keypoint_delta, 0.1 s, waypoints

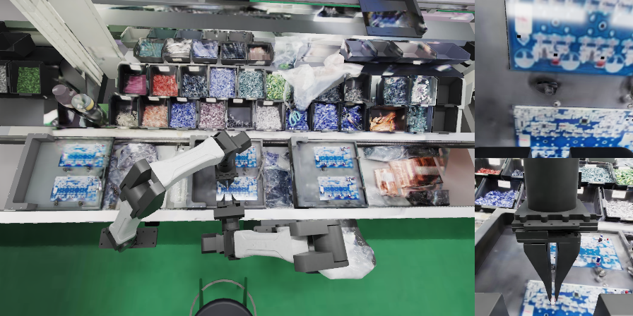R 15 797 104, -8 29 95, 99 -4 9, 24. L 11 798 148, 7 98 -16, 99 -5 10, 3. Camera 956, 6 95 31, 100 -6 0

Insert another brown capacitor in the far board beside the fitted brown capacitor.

R498502509506501500497501498 L500500501496499499505499500
